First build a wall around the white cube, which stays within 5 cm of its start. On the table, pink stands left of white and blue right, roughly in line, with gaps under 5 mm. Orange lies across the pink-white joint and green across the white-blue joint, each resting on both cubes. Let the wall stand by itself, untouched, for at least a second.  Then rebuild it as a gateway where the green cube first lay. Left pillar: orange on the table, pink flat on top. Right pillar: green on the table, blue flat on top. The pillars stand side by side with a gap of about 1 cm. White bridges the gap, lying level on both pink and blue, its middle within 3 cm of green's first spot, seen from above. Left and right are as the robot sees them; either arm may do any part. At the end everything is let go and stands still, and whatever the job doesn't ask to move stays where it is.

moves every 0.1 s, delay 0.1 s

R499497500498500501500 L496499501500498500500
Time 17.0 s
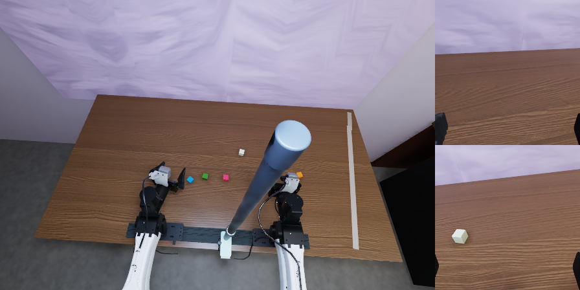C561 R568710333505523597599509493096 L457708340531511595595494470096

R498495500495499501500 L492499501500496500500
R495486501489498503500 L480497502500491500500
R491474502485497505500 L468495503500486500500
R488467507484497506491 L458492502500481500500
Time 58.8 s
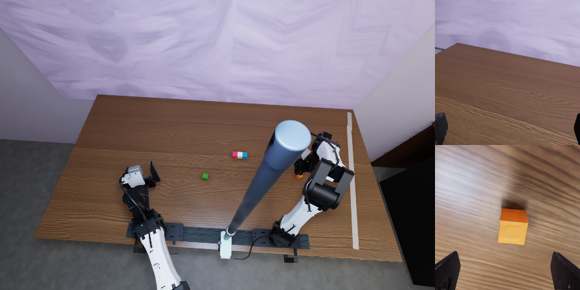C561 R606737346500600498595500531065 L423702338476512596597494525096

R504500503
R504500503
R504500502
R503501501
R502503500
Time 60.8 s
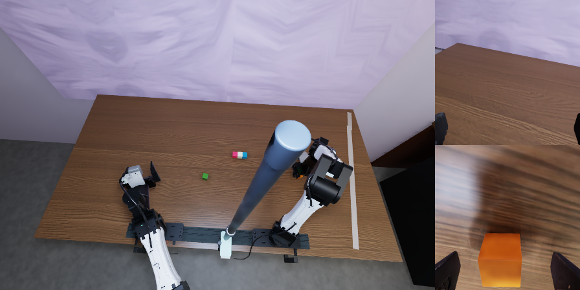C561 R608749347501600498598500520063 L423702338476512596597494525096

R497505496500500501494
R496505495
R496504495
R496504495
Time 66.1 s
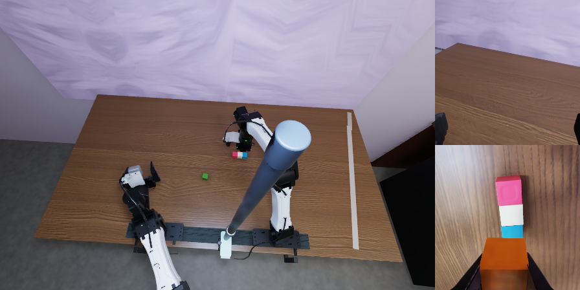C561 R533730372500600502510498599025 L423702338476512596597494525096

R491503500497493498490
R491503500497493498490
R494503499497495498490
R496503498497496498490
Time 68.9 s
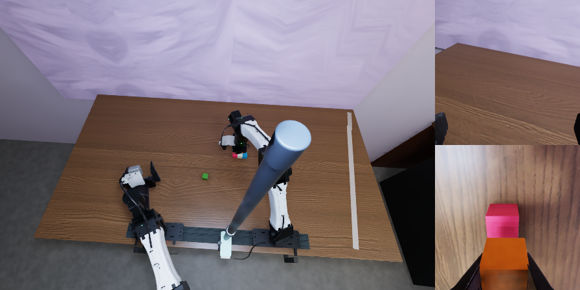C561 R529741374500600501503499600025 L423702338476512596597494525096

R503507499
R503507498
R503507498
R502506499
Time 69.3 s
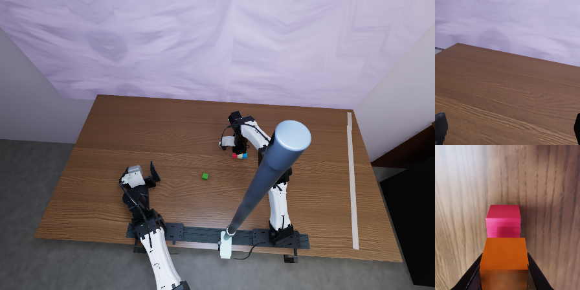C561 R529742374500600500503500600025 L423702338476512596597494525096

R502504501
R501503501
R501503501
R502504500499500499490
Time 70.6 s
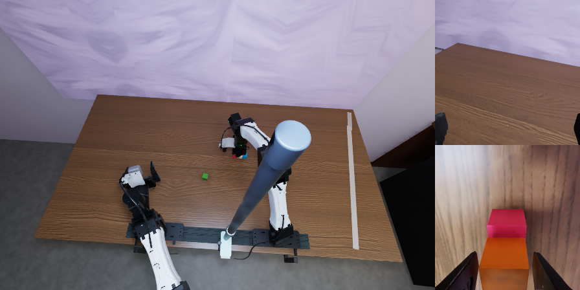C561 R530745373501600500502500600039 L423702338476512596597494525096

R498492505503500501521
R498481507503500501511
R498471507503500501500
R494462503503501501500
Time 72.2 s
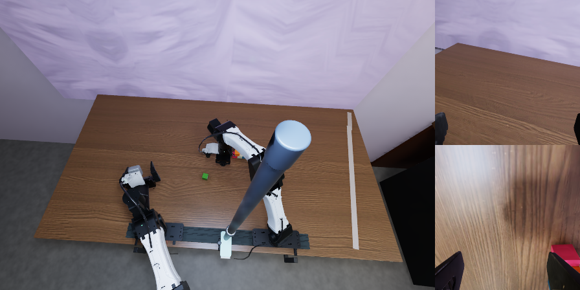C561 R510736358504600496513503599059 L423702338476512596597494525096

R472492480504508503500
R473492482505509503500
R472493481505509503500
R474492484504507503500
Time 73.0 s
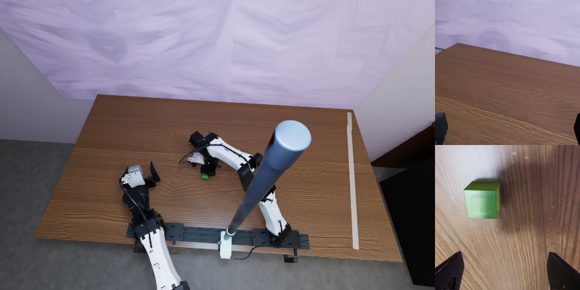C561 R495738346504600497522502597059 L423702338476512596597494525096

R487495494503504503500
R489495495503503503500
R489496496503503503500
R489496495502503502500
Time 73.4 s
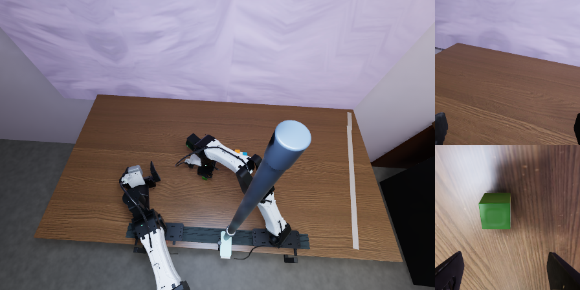C561 R492738344504600498525501597059 L423702338476512596597494525096

R489497494502503502500
R491497496502502502500
R493496498502501502500
R494496500502501502500
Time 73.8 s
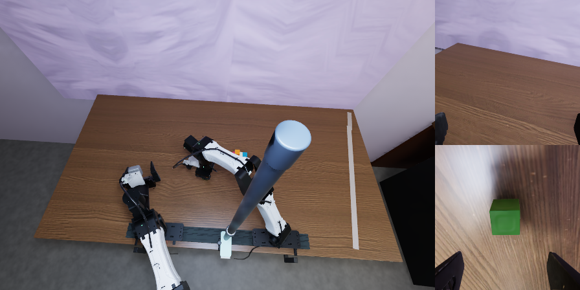C561 R490738342504600498526501596059 L423702338476512596597494525096

R495497501502501502500
R495497501502501502500
R495497501
R495497500
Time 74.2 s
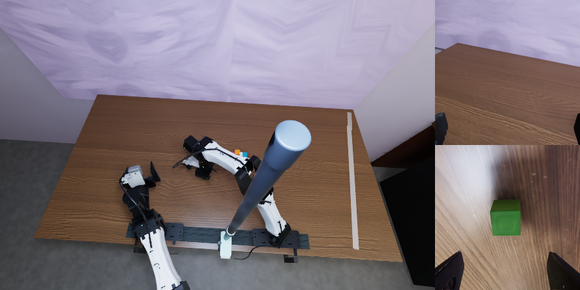C561 R490738342503600498527501596059 L423702338476512596597494525096

R496497500
R498497500
R500497501
R501497501
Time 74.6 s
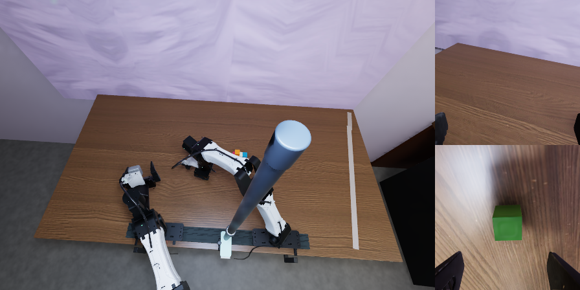C561 R489738342502600499527500596059 L423702338476512596597494525096

R501497501
R501497500
R501497500
R501497500
R501497500
R501498500
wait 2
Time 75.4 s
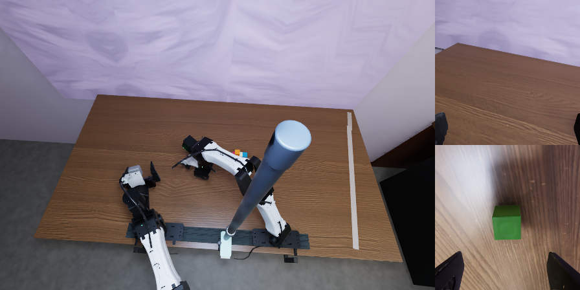C561 R489737343502600500527500596059 L423702338476512596597494525096

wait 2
R501504500
R500507500500499500500
R499517501500498500500
R498526503500497501500
R497531503
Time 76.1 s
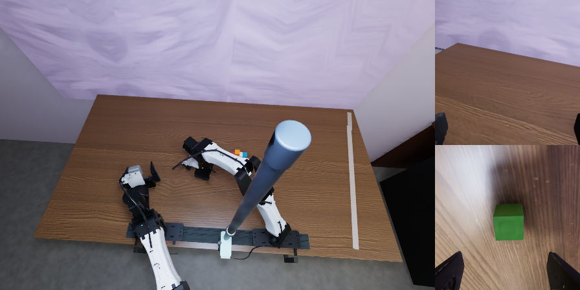C561 R489739342502600499527500596059 L423702338476512596597494525096

R497535503
R496532503
R497531502
R498526501
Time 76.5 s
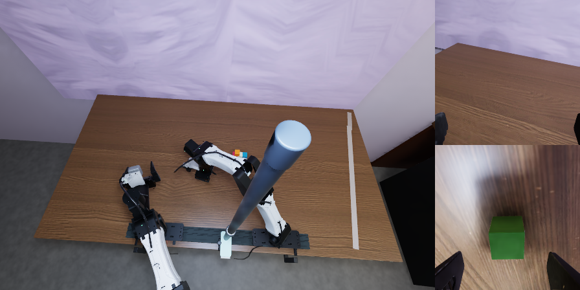C561 R489745342500600501526499597059 L423702338476512596597494525096

R499521500
R500518500498499498500
R501518499498499498500
R501518499498499497500
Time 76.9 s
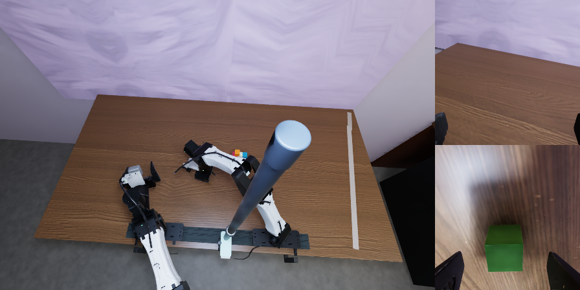C561 R488746343500600502526498597059 L423702338476512596597494525096

R501515499498499497475
R501509499499499498475
R500501501500499500486
R498497502
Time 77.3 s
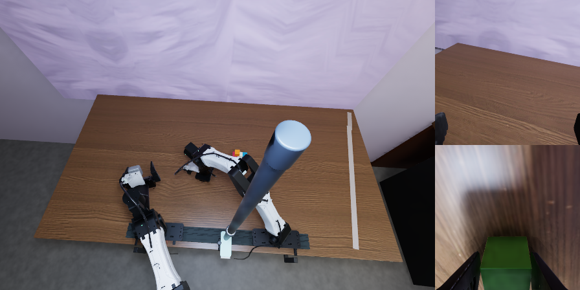C561 R489751342503600499525500597035 L423702338476512596597494525096

R499497502
R498497501
R499497501501500501465
R498497501501500501465
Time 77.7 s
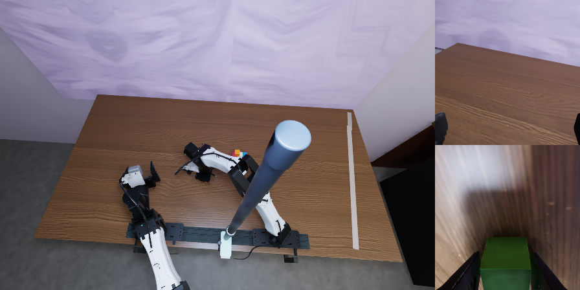C561 R489751342502600499524500597030 L423702338476512596597494525096

R499497501500500501477
R499497501500500500477
R499497500500500500477
R497494502501500501490
R496491504502501502490
R496479505502500502490
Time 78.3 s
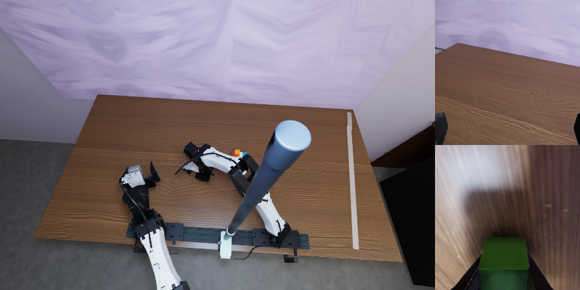C561 R489751343502600500524500597025 L423702338476512596597494525096

R497468505502500503490
R506459510502499502490
R516455512
R529461517501497500490
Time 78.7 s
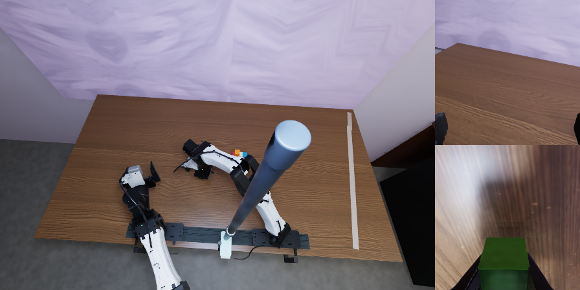C561 R488745344500600501524499597025 L423702338476512596597494525096

R538470519500496499490
R540479517499494498490
R541485515498493498490
R542489514498492497490
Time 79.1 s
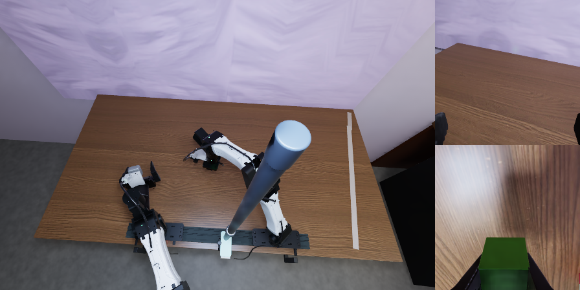C561 R498737352499600503522498597025 L423702338476512596597494525096

R543490513497491497490
R533492507498493498490
R532491508498493498490
R533490510499492499490
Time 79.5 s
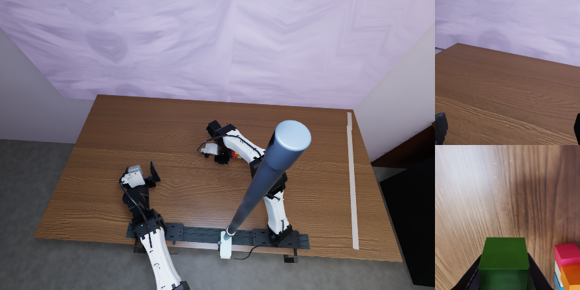C561 R510735358501600501518499598025 L423702338476512596597494525096

R538489514499492499490
R530489511499493500490
R531488513499494500490
R529487514500493500490
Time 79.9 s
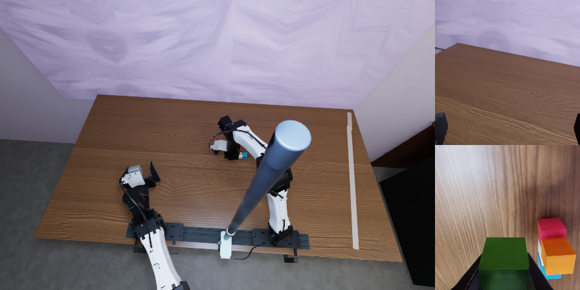C561 R521734363501600499514500599025 L423702338476512596597494525096

R528486515500492500490
R523489512500493500490
R522492509499494500490
R518496506499495499490
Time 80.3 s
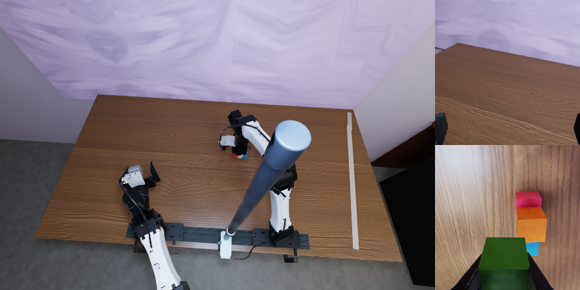C561 R530731368501600501509499600025 L423702338476512596597494525096

R516498505498496499490
R513499504498496499490
R511500503498497499490
R511503501497498499490
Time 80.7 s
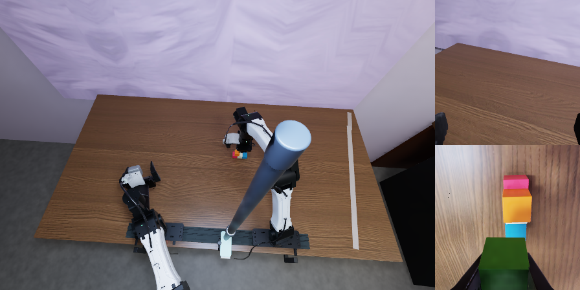C561 R534729371500600503505497600025 L423702338476512596597494525096

R510505500497498499490
R509506501497498499490
R509508501497498499490
R507508501497498499490
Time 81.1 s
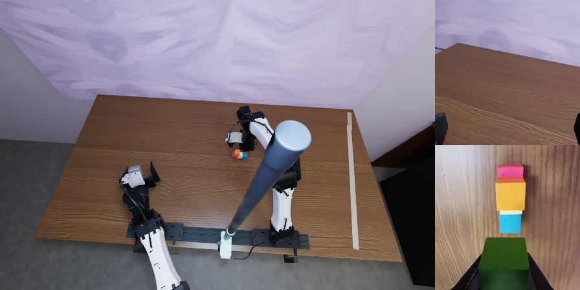C561 R537729372500600503503497600025 L423702338476512596597494525096

R505508499496499499490
R503507498496499499490
R502507497497500499490
R502506496497500499490
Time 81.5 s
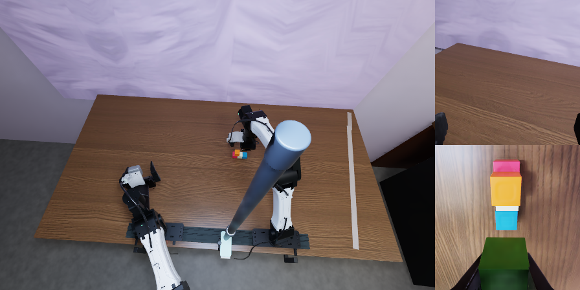C561 R538729373500600503502497600025 L423702338476512596597494525096

R502507496497500499490
R502506496497500499490
R502506497497500499490
R501503497
hold
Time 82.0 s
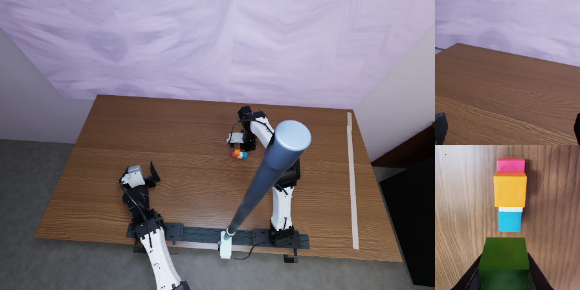C561 R538731372501600500502500600025 L423702338476512596597494525096

hold
hold
R500498501
hold
hold
R499499501
R499499501
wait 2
R501502502
R501505502501500501490
R502515505
R502524507502501501490
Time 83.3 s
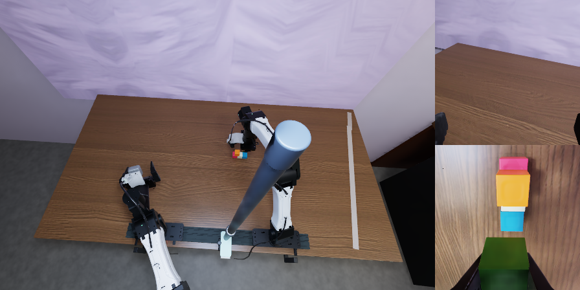C561 R538731372501600500502500600025 L423702338476512596597494525096

R502532505
R501537502
R499531502
R499524502
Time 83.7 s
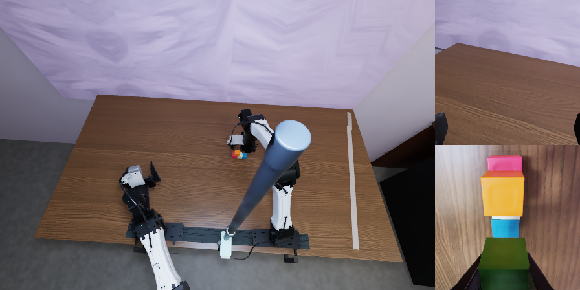C561 R539738373501600501503499600025 L423702338476512596597494525096

R495516501
R490512499
R492511497
R494510497
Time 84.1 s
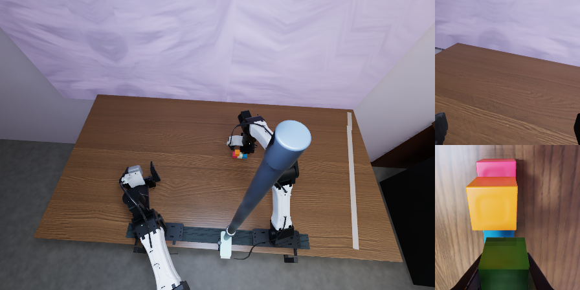C561 R538741375500600502503498600025 L423702338476512596597494525096

R495509497
R496509497
R497508497
R496508497
R497508497
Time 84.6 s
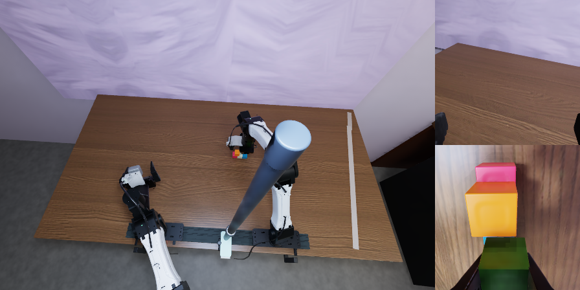C561 R538741375500600502503498600025 L423702338476512596597494525096

R498506497
R500505497
R500504498
R500504498499500500490
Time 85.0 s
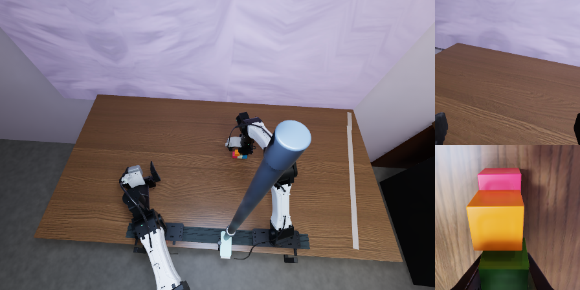C561 R537743374501600501503499600025 L423702338476512596597494525096

R500503499
R500503499
R500502499499500500490
hold
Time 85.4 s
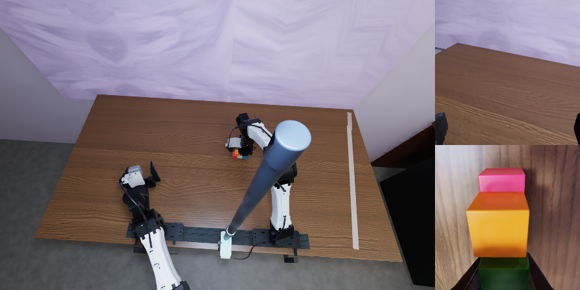C561 R537744373501600501504499600025 L423702338476512596597494525096

hold
R500500500499499500516
R500499500499499500516
R500499500500499500514
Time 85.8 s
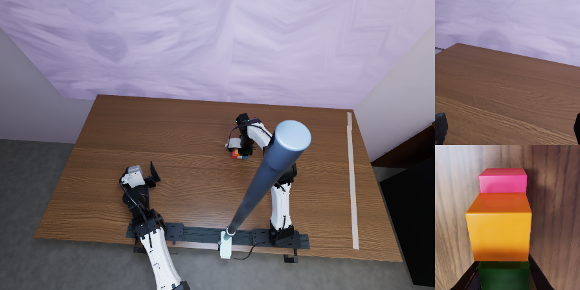C561 R537745373501600500504500600032 L423702338476512596597494525096

hold
R500497501
R500497500
R499494503501500501520
